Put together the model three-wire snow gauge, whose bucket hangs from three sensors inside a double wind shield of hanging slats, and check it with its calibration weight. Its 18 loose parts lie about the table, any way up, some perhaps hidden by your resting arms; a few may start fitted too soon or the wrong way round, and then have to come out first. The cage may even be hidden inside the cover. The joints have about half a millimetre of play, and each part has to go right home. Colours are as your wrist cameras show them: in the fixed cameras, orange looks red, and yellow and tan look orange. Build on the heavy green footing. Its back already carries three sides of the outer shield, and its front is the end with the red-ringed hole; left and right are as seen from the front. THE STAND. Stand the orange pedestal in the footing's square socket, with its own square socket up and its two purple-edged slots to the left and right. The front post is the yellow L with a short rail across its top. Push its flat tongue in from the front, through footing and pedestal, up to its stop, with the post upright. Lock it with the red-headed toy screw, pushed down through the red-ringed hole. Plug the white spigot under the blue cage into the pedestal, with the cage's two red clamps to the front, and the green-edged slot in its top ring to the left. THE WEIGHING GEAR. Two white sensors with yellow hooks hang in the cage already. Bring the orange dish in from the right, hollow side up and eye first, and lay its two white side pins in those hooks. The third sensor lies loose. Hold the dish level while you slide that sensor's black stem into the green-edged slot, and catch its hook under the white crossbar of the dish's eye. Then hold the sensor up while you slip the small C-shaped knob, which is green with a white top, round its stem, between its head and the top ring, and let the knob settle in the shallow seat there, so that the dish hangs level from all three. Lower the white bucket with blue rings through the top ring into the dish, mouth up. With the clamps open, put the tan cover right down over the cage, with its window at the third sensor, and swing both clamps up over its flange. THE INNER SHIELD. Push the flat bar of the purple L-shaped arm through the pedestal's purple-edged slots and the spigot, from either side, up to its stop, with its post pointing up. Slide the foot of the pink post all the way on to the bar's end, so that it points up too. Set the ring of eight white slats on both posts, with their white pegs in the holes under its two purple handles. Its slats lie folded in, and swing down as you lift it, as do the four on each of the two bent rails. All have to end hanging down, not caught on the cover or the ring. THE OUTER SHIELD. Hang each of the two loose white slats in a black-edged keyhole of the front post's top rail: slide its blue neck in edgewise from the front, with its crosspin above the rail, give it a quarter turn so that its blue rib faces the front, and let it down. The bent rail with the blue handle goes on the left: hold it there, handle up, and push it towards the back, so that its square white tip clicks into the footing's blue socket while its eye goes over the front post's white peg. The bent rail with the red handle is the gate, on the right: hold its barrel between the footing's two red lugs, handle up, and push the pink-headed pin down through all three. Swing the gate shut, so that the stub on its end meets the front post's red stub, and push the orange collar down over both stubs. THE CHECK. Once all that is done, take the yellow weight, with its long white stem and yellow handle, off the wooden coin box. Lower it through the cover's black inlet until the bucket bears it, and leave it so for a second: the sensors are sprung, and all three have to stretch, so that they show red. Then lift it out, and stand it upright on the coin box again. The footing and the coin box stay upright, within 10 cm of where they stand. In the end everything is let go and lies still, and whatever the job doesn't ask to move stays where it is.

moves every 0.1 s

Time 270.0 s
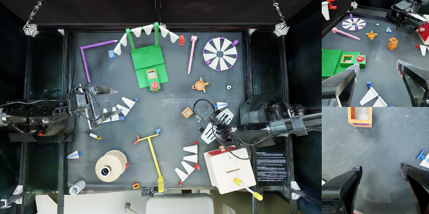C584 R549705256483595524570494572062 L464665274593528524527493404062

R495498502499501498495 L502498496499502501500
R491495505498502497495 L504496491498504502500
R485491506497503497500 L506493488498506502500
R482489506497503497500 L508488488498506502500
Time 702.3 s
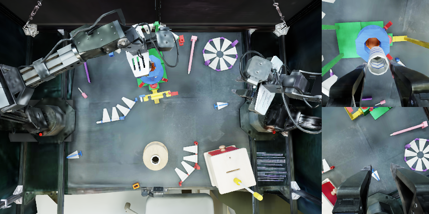C584 R555643283453585523539497592030 L488660308525597505520500402036

L509496507
L509496507
L508495507
L505494506
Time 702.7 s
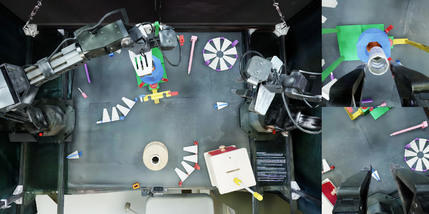C584 R555643283453585523539497592030 L490660309526596505520500402036

L503494504
L502494504
L502494504
L502494504
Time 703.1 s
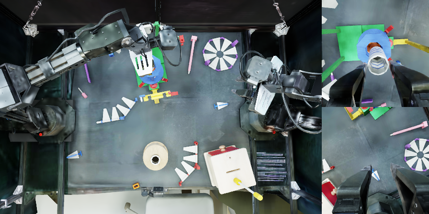C584 R555643283453585523539497592030 L490660309526596506520500402036

L502494504
L501495503
L500497502
L500498501
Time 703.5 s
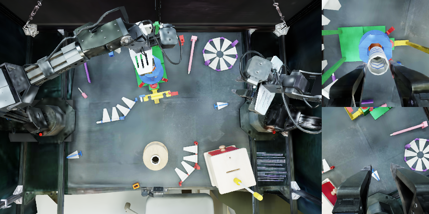C584 R555643283453585523539497592030 L491659310527596506520501402036

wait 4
L500502500
L500505500
L500508500
L499508500
L497507499
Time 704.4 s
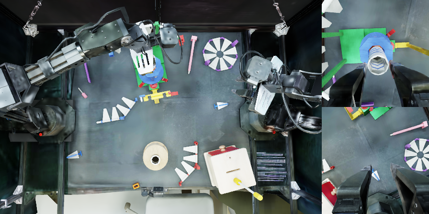C584 R555643283453585523539497592030 L491660310529596507521501402036

L497506499
L497505499
L497505499
L497505499
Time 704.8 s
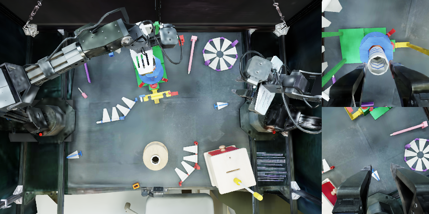C584 R555643283453585523539497592030 L491661310528596507521501402036

L498504499
hold
hold
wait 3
L500506500
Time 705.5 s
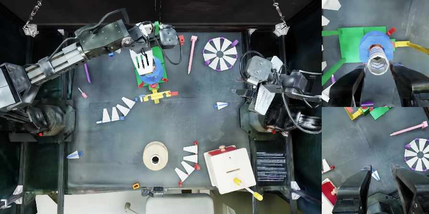C584 R555643283453585523539497592030 L491661310528596507521501402036

L499513500
L500518500
L500518500
L500517500
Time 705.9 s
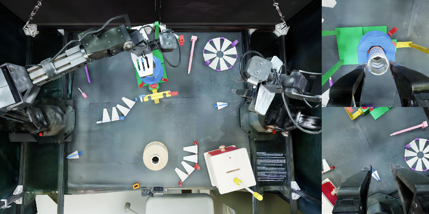C584 R555643283453585523539497592030 L491668310527596507520501402036

L500515500
L500513500
L500508500
L500507500
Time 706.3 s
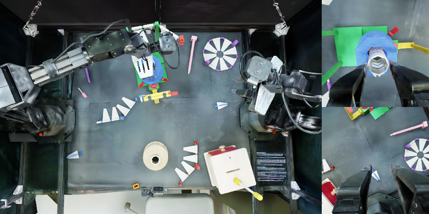C584 R555643283453585523539497592030 L491671310528596507520501402036

L500508500
L500510501
L500511501
L500510501
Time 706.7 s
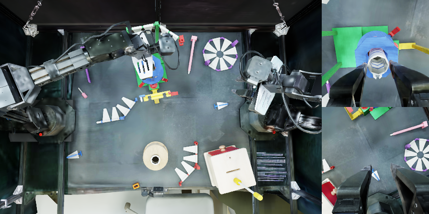C584 R555643283453585523539497592030 L491674310528596507520501402036

L500508500
L500505500
L500504501
L500503501
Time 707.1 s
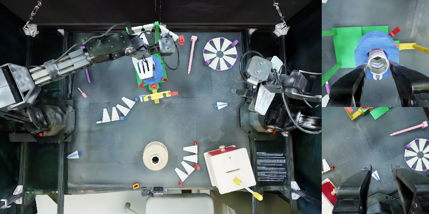C584 R555643283453585523539497592030 L490674310528596507520501402036

L500503501
hold
hold
hold
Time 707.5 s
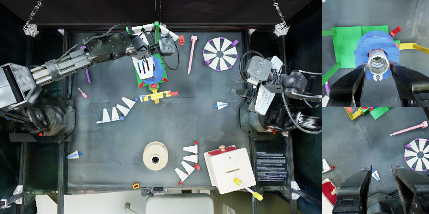C584 R555643283453585523539497592030 L490675310527596507520501402036

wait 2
L500502500
L500504500
L500506499
L500507499
L500505499
